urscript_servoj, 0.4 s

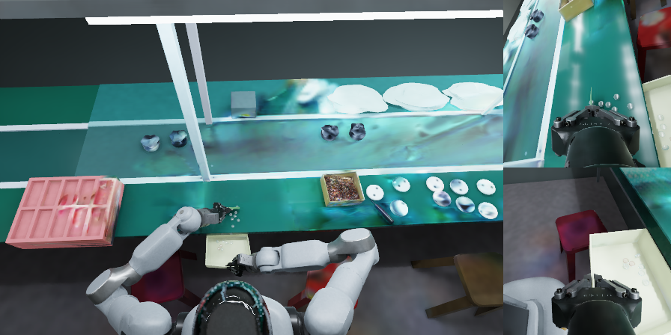R joints -11 54 -84 107 50 -24 6, 262 64 -50, 10 61 -79, 99 -15 0, 6. L joints 41 -47 17 -103 13 26 43, 504 37 64, 43 -53 -73, -87 -2 -50, 1. Camera 8 -25 1345, 49 -3 -87, -4 -100 1
servoj([-0.1849, 0.9349, -1.4708, 1.8696, 0.8702, -0.4195, 0.1128]) # right
rq_move(241) # right
servoj([0.7229, -0.8274, 0.3034, -1.7981, 0.2185, 0.4598, 0.7503]) # left
rq_move(253) # left

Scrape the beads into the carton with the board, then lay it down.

rq_move(255) # right
servoj([0.6501, -0.9324, 0.3010, -1.6387, 0.2717, 0.3893, 0.8119]) # left
rq_move(255) # left
